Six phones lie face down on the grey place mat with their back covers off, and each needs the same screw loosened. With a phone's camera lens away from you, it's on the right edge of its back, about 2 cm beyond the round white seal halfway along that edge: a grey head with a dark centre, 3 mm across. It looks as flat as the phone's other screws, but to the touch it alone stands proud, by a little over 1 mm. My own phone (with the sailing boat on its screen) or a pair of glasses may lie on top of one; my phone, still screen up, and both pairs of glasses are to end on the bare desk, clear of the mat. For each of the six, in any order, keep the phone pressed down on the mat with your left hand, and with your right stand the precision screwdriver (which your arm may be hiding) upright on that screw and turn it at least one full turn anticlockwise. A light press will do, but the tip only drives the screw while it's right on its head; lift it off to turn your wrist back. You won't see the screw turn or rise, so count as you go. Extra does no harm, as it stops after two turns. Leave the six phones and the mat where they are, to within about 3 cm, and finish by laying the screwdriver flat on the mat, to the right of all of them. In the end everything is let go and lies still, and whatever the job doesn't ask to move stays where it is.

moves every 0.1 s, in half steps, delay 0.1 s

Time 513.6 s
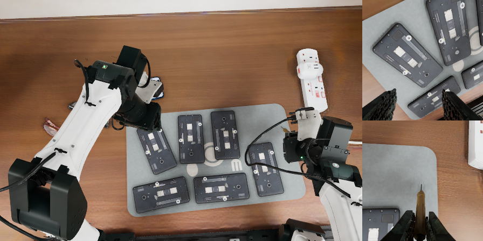C570 R576703315494580560599499512010 L474689314525597496591475466043

R504484506508504506500 L359496432508486541500
R504484506507504505500 L368498432507488538500
R501488503505502504500 L398502443504490532500
R501492503 L421502455502494525500
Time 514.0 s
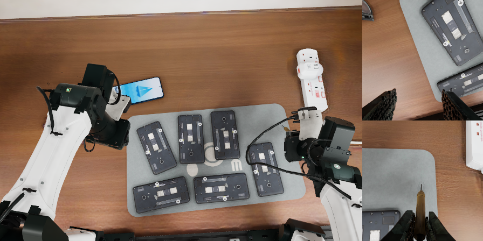C570 R576701315493578562600501510010 L455688304508600501596492473043

R501494503 L451504472501496518500
R499496502 L469504482499498513500
L480502487499498508500
R501496503 L483504488498498506500
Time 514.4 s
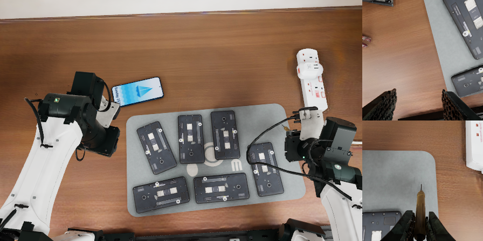C570 R576701315493578562600502510010 L451688302504600502596497473043

L486504487498498506500
L486502487498496506500
L489502491
L492500494
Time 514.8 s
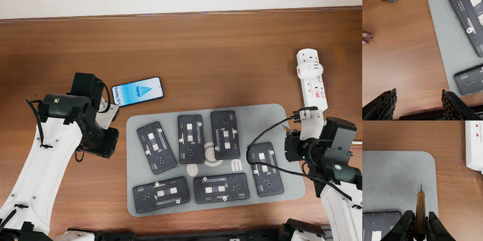C570 R576701315493578563600502510010 L450689301502600500596498473043

L495500496
hold
hold
hold
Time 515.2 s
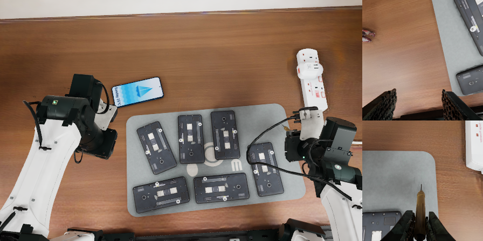C570 R576701315493578563600502510010 L449689300501600500596499474043

hold
R501504503
R501510503
R500516500
R500526496
R498536490
R497544486493500501500
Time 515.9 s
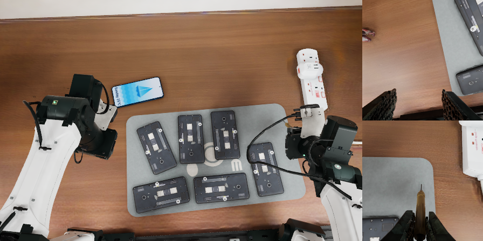C570 R577700318493575566600500510010 L449689300501600500597499474043

R496546483490500502500
R496544483491500500500
R496540485493500501500
R496540479488500502500
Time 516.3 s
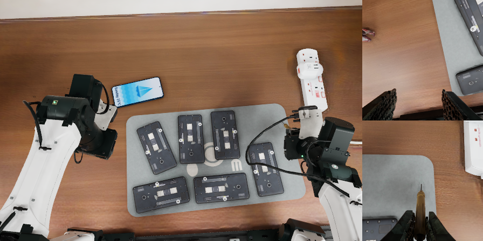C570 R577703318493575565600500510010 L449689300501600500597499474043

R498540475485500500500
R498538471483500499500
R499536473485500500500
R500536474485500500500
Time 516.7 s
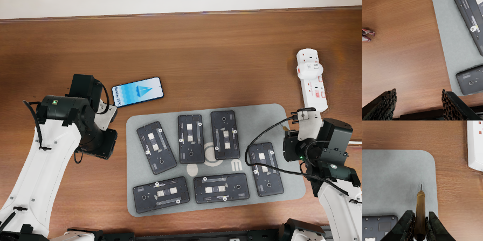C570 R576705316493577563600501510010 L449689300501600500597499474043

R501538472483500499500
R502540470481500498500
R502534475486500498500
R502538470482502496500
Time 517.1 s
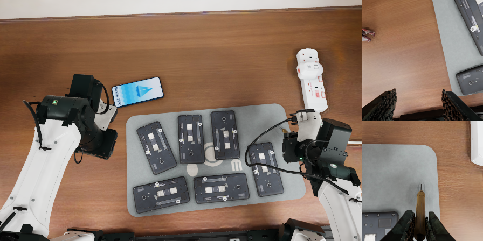C570 R576706315492579561599502510010 L449689300501600500597499474043

R503544469479502498500
R503548464477502497500
R502546466477502497500
R502548466477500497500
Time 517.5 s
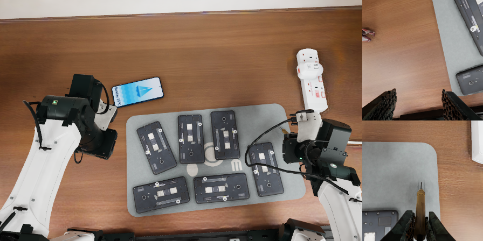C570 R576707315493580560600502510010 L449689300501600500597499474043

R504550467476500496500
R503548469477500497500
R500538474482500496500
R500536474482500496500
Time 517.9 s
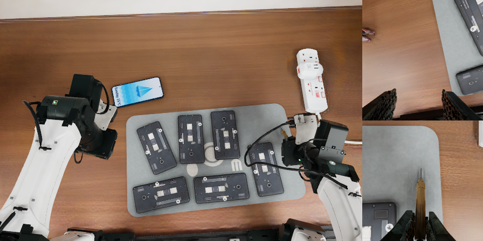C570 R577711312493584554600502509010 L449689300501600500597499474043

R501540472480500496500
R503542473480500496500
R504536476482500496500
R503534477483500495500
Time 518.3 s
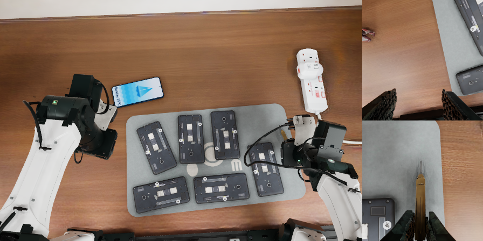C570 R577714311493587550600503509010 L449689300501600500597499474043

R503534477483500495500
R503536477481500494500
R502532479483500495500
R504526482485500494500
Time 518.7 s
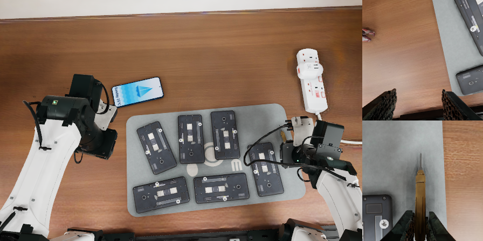C570 R577717310493589545600504509010 L449689300501600500597499474043

R503518484489500495500
R502516486490500493500
R502514486492498494500
R502514486491498496500
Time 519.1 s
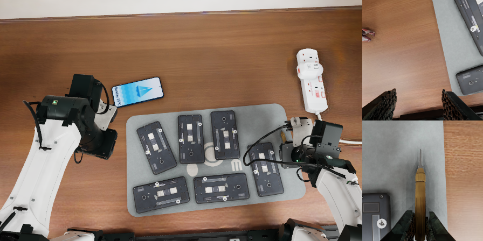C570 R577717309494590544600503508010 L449689300501600500597499474043

R501512487493500497500
R501510492494500498500
R501506494
R501506494
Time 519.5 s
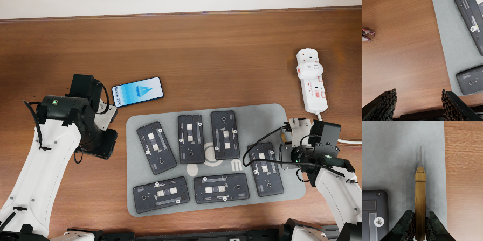C570 R577719308495591542600502509010 L449689300501600500597499474043

R500502496
hold
hold
R497500501500498500516
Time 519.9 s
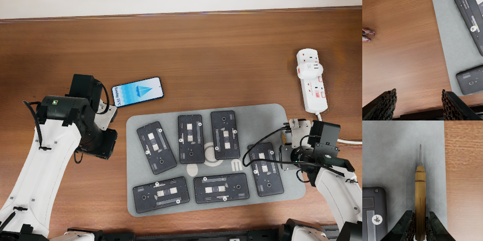C570 R577719308495591541600501508010 L449689300501600500597499474043

R497500501500498500516
R497500501502498501509
hold
hold
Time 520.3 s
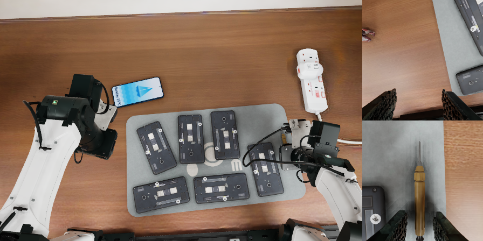C570 R578719307496591540600501508025 L449689300501600500597499474043

hold
R497490501
R497482501
R497456501
R500430509504502502500
R510398517504514500500
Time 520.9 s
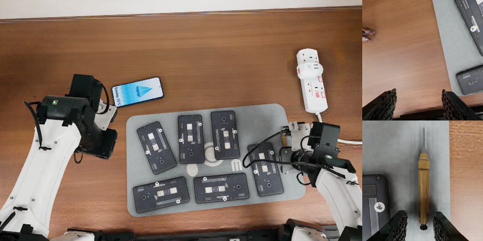C570 R577717303495594535600502509025 L449689300501600500597499474043

R516380518501524498500
R525376507492542499500
R535376500486556496500
R534400502491554496500
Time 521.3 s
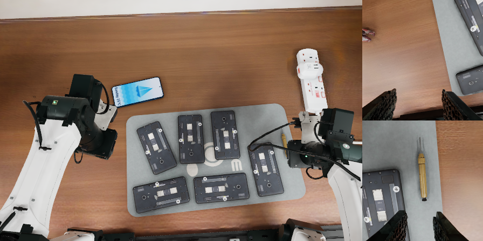C570 R578699301497597526600504495025 L449689300501600500597499474043

R530426506495546496500
R522462505497530497500
R517478507500520496500
R512486507502512496500
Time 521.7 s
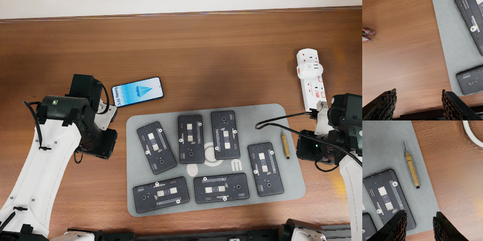C570 R581691301503597522598502479025 L449689300501600500597499474043

R510486507502510496500
R508486508503508497500
R508486508503506497500
R506488507
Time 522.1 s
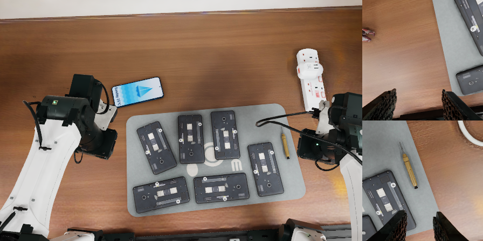C570 R582691301504597522597502476025 L449689300501600500597499474043

R505492504
hold
hold
hold
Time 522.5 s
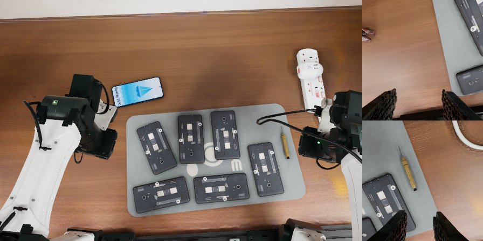C570 R582690302505597523597501475025 L449689300501600500597499474043

hold
hold
hold
hold
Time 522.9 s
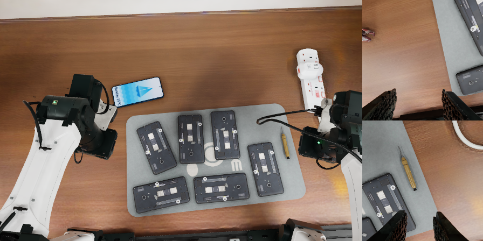C570 R582690302505597523597501475025 L449689300501600500597499474043

hold
hold
hold
hold
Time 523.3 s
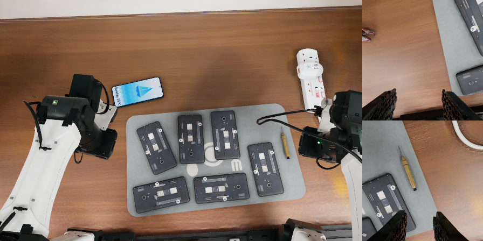C570 R582690302505597523597501475025 L449689300501600500597499474043

hold
hold
hold
hold
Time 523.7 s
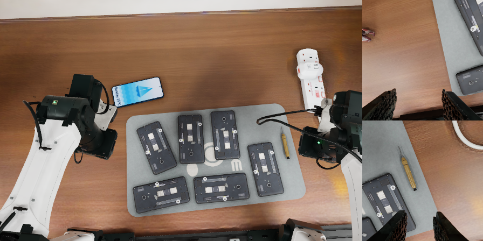C570 R582690302505597523597501475025 L449689300501600500597499474043

done
